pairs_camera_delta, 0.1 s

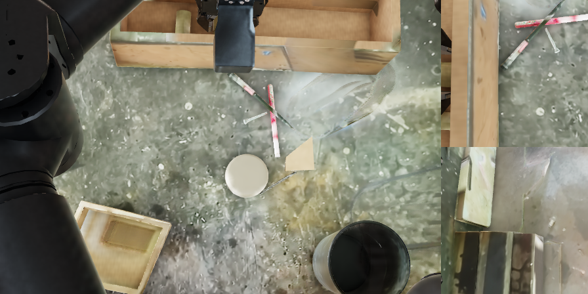R 360 -254 825, -18 -87 45, 98 -14 12, 107. L 9 -183 844, -6 21 98, -100 -4 -5, 43. Camera 842, 7 -20 -98

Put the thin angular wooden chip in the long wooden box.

L: position x=+11 y=-3 z=-54 rotation rx=+0.5 ry=+0.3 rz=+0.2 grip=+1
